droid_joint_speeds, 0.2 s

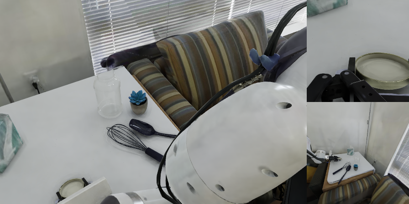R joints 43 71 -12 -80 -96 130 -30, 708 259 23, 83 -42 -35, -46 -89 -1, 67. Camera 352 489 683, 33 -65 -69, -89 -45 0

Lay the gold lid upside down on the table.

[0.03, 0.01, -0.05, 0.00, 0.03, 0.03, 0.00, 0.70]
